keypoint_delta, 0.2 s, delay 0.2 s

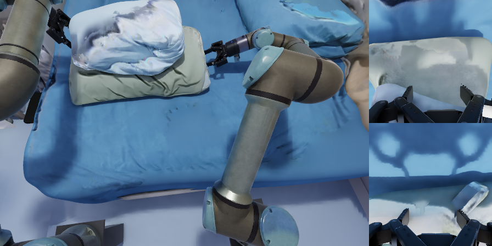R 162 682 724, -87 49 -8, 8 -2 -100, 86. L -462 590 699, 41 91 3, -8 1 100, 87. Camera 759, 6 89 44, 100 -7 0

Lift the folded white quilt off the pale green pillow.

R499498500500500500500500500 L524497502501499496500500504
